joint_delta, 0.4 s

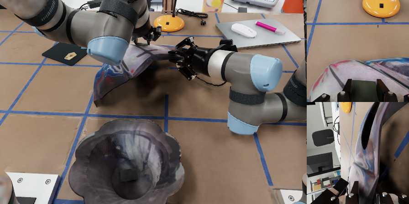R joints 99 -45 134 -245 -57 84, 507 -15 87, 67 66 -34, -33 -15 -93, 22. L joints -109 -111 -123 0 99 -15, 561 89 105, 61 -3 -79, -3 -100 2, 38. Camera -68 11 481, 68 5 -73, 6 -100 -1

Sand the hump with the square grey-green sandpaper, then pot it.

R500500500500500500478 L472480567395546484463
